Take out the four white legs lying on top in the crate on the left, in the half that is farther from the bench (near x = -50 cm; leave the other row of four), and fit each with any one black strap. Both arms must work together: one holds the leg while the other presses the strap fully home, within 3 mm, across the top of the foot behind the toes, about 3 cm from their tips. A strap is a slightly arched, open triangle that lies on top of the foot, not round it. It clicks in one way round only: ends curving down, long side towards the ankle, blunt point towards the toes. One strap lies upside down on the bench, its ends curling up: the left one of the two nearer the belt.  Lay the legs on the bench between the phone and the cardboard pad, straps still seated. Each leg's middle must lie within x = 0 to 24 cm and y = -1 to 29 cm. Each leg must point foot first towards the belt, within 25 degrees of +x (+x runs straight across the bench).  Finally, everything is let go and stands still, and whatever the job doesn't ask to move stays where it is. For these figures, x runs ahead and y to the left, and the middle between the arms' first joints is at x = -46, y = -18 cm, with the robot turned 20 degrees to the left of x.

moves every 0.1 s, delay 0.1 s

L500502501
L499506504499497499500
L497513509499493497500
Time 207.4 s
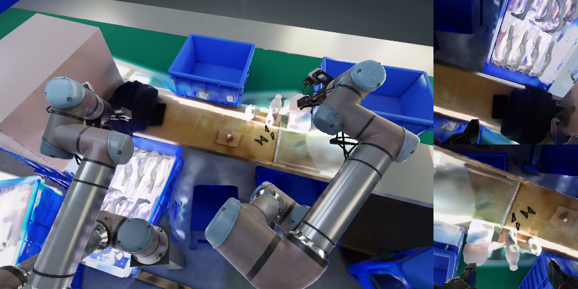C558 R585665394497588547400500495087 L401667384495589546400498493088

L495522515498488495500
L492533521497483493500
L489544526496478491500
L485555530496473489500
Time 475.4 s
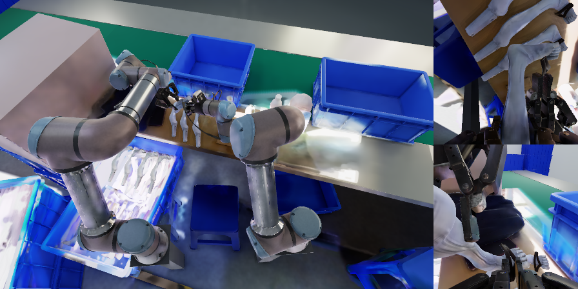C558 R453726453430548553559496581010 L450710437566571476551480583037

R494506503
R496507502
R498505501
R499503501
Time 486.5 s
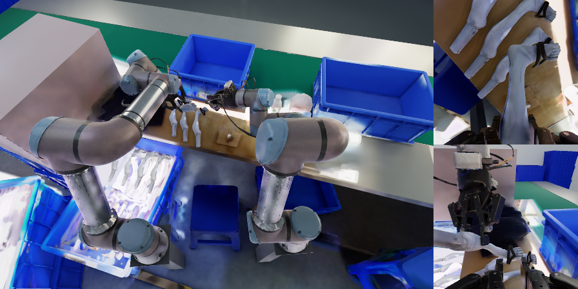C558 R484705443419544540543497590024 L456715438555582483565471570036

R522492493 L508507500507505504490
R523492493 L508507500507506504490
R523491492 L508507500508506504490
R521492493 L508507500507505504490
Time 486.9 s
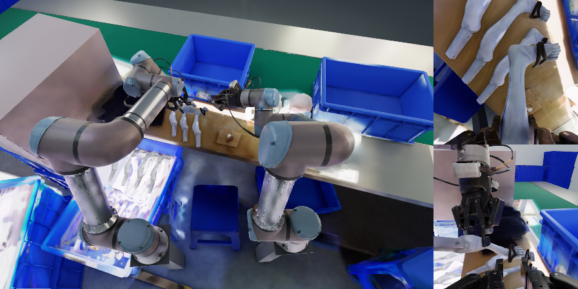C558 R489703441419544540543497590024 L457717438551585486569469565036

R521492493 L508507500507505504490
R521492493 L509507500507505504490
R522492493 L509508500507505504490
R523491493 L509508501507506504490
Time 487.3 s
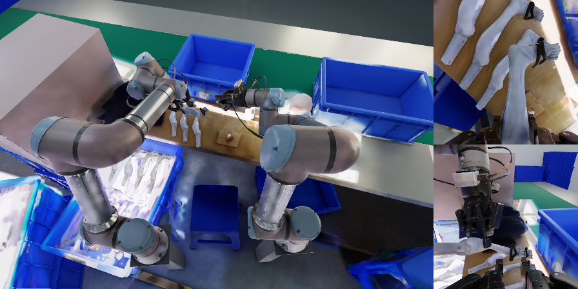C558 R494701440419544540543497590024 L459718438548587489573467560036

R523491492 L509508501508506504490
R523491492 L509508501508506504490
R521492493 L509508500507505504490
R521492493 L509509500507505504490
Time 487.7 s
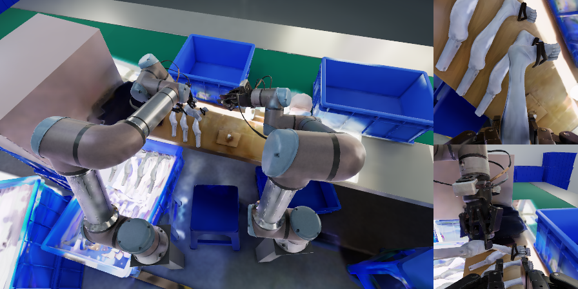C558 R499699438419544540543497590024 L462720438545589492577466555036

R521492493 L509509500507505504490
R522492493 L510510500507505504490
R522492492 L510510500507505504490
R523492492 L510510500507505505490
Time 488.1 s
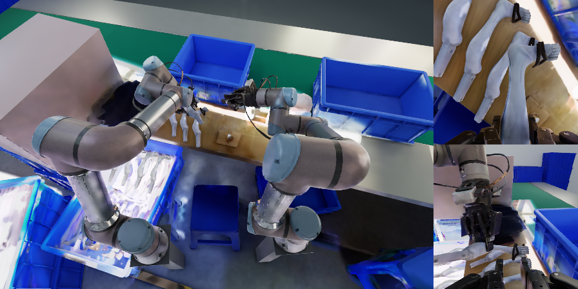C558 R504697436419544540543497590024 L464723438542591496580466550036

R523492492 L510510500508506505490
R521492493 L509510500507505504490
R516494495 L511512500508506505490
R511496496 L512514500509507505490
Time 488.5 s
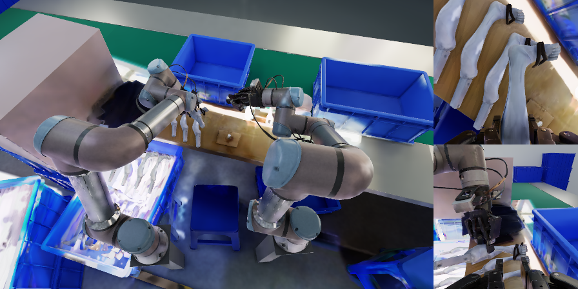C558 R509695434419544540543497590024 L466725438538592500583466544036

R506498498 L514516500510507506490
R503499499 L515517500511508506490
L513515500510507505490
L514516500509507505490
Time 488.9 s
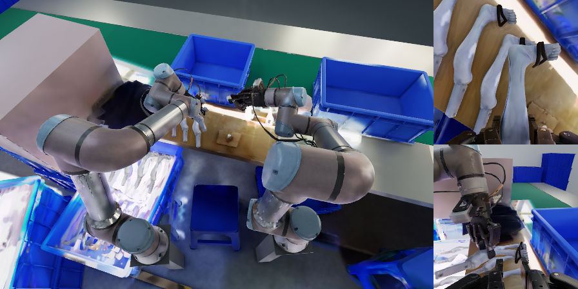C558 R511694434419544540543497590024 L469729438534594505587466536036

L514516500509507505490
L514517500509507505490
L515518500510507506490
L515519500510507506490
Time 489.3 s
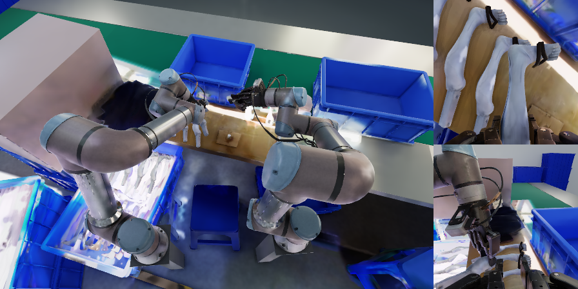C558 R511694433419544540543497590024 L472732438531594511590467528036

L515520499510507506490
L515520499509507506490
L514520499509507505490
L513519499508507505490
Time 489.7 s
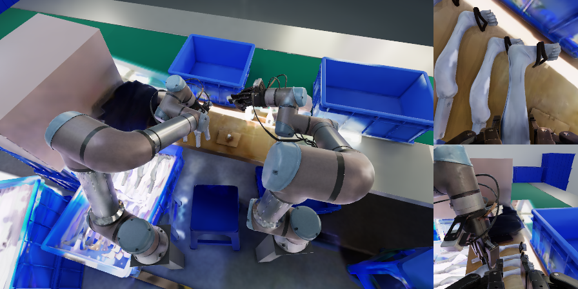C558 R511694433419544540543497590024 L476737438528595517593469520036

L512518500508506504490
L511517500507506504490
L510514500506504504490
L509513499505504503490
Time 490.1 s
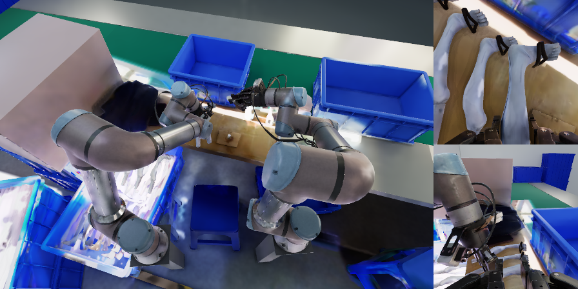C558 R511694434419544540543497590024 L479741438526594522595471513036

L508511499505504503490
L507511499504503503490
L507510499504503503490
L506510500504503503490
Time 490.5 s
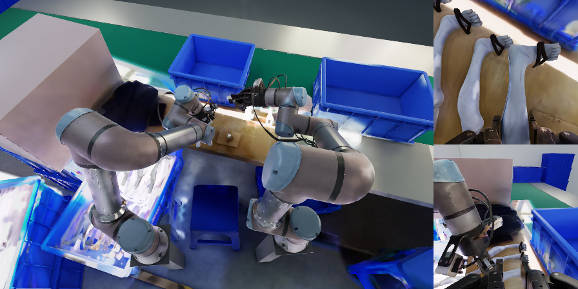C558 R511694434419544540543497590024 L481743438524594525596473509036

L506509500503503502490
L505509500503503502490
L505508500503502502490
L504507499502502502490
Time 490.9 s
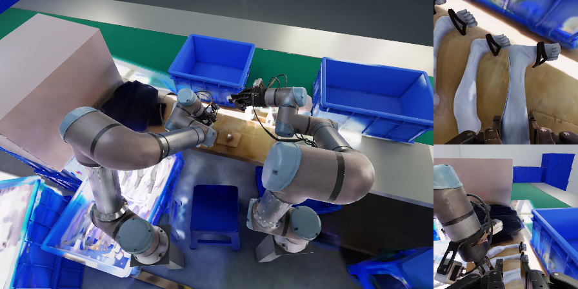C558 R511694433419544540543497590024 L482745438523593528596474506036

L504506499502502501490
L503506499
L503506499502502501490
L503505500
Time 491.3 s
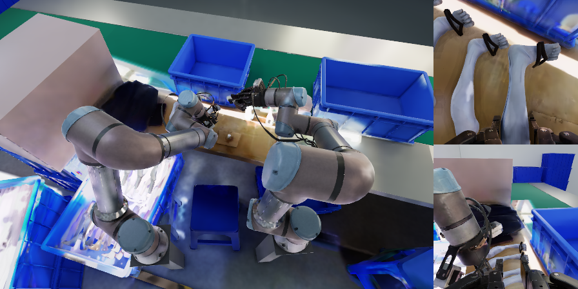C558 R511694433419544540543497590024 L483746438523593529597475504036

L503505500
L503505500502501501490
L503505499
L502505499502501501490
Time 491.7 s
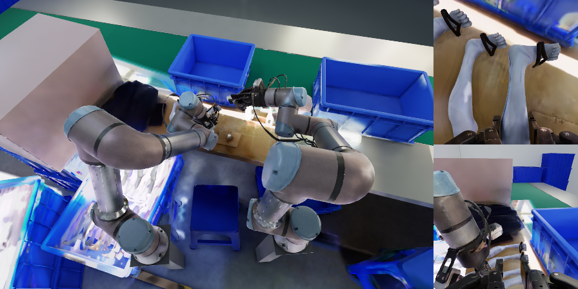C558 R511694433419544540543497590024 L484747438522593530597476503036

L502505499
L502505499501501501490
L502505500501501502490
L503505500
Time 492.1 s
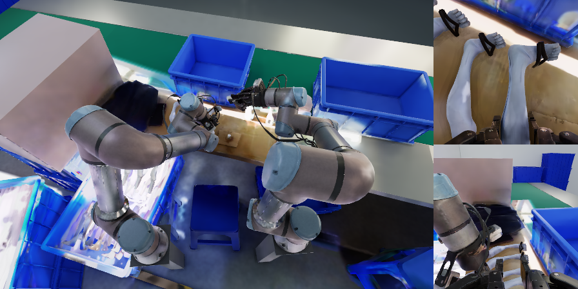C558 R511694433419544540543497590024 L484748438522592531597476502036

L502504500
L502503499
L501502500
hold
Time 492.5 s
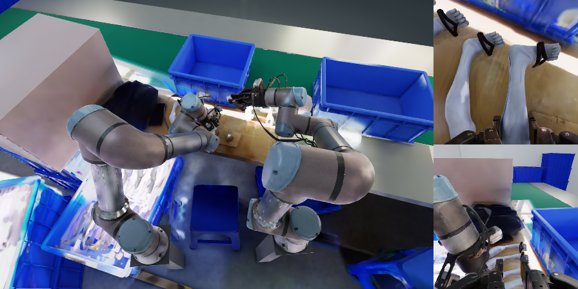C558 R511694433419544540543497590024 L485749438521592532597477501036

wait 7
L500506500501501500490
L500512500
L500514499
L500519499
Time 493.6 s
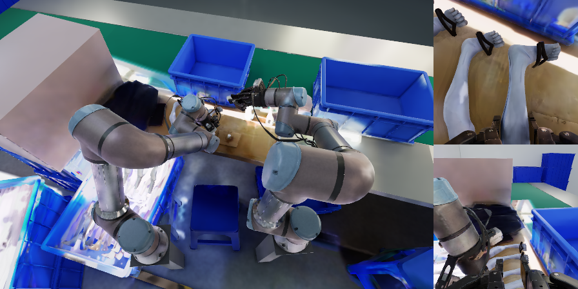C558 R511694433419544540543497590024 L485750438521592532597478501036

L500521499
L500519499
L499519499
L499519499
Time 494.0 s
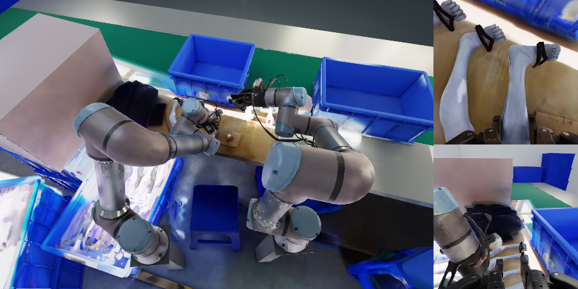C558 R511694433419544540543497590024 L485754438521592533597478500036

L499516499
L499514499
L499510499
L500507499
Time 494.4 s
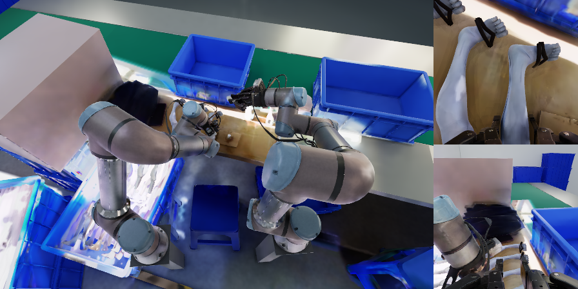C558 R511694433419544540543497590024 L485759438521592533597478500036

L500504499
L500502500
L500501500500500500514
L499501500500500500509
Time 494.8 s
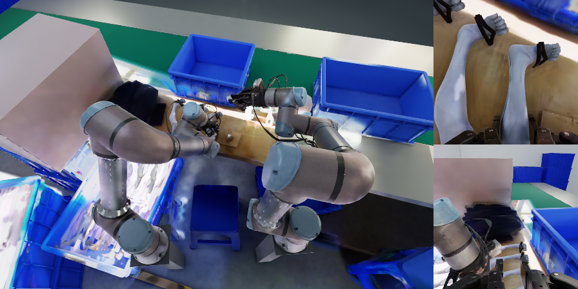C558 R511694433419544540543497590024 L485760438521592533597478500036

L499500500500500500509
L499500500500500500509
L499500499500500500508
hold
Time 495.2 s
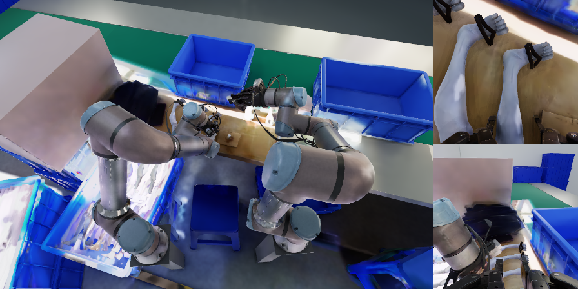C558 R511694433419544540543497590024 L485760438521592533597478500046

hold
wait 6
L501478501
L501455501
L494437497
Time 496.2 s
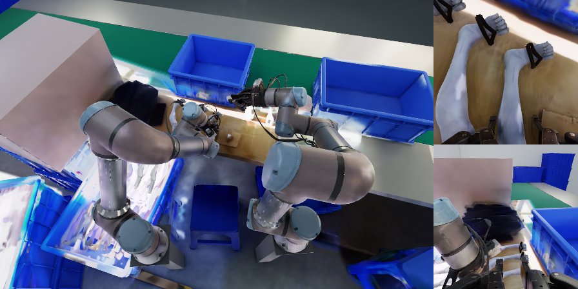C558 R511694433419544540543497590024 L485758437521592533597478500045

L487424494
L480419490
L475418488
L473417487500500500515
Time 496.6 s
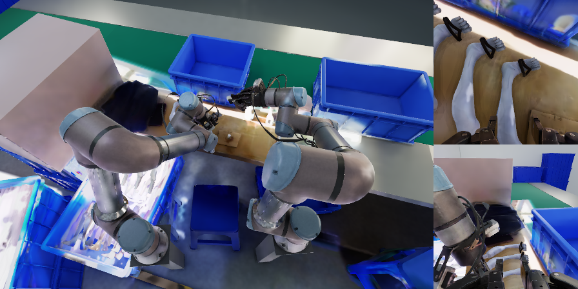C558 R511694433419544540543497590024 L483742436521592533597478500045

L471417486500500500515
L478437489500500500515
L485457492499500500515
L491475495499500500507
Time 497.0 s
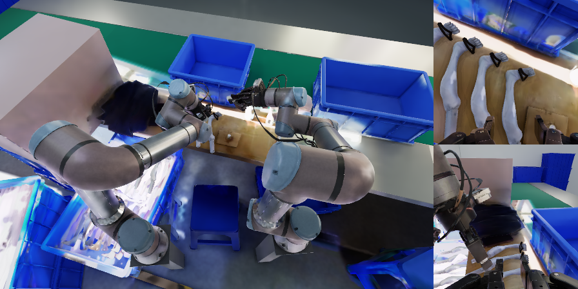C558 R511694433419544540543497590024 L476723434521592533597478500057

L496488498
L498494499
L499497500
hold
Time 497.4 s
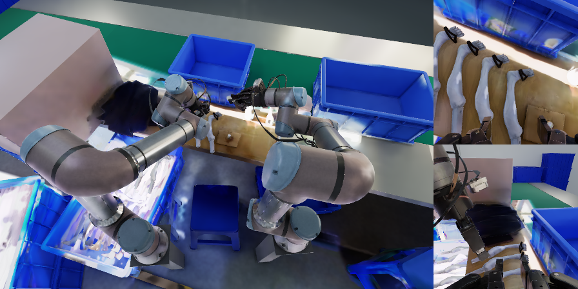C558 R511694433419544540543497590024 L475719433521592532597478500060

hold
hold
hold
hold
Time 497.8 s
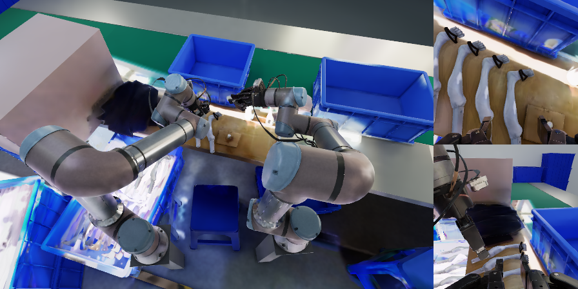C558 R511694433419544540543497590024 L474718433521592532597478500060

hold
hold
hold
hold
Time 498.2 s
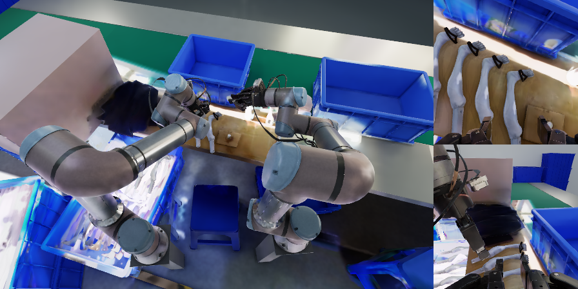C558 R511694433419544540543497590024 L475718433521592532597477500060

hold
hold
hold
hold
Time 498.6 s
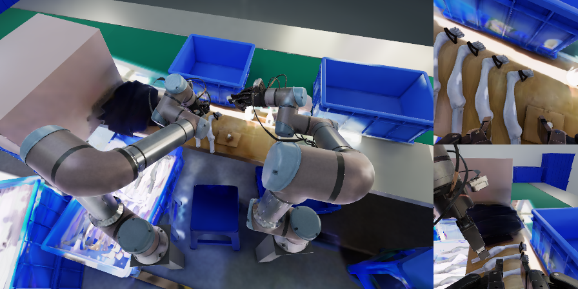C558 R511694433419544540543497590024 L475718433521592532597477500060

hold
hold
hold
hold
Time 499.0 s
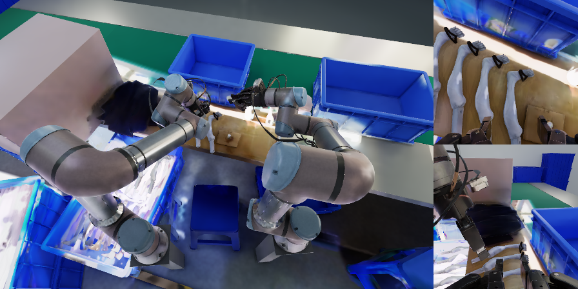C558 R511694433419544540543497590024 L475719433521592532597477500060

done
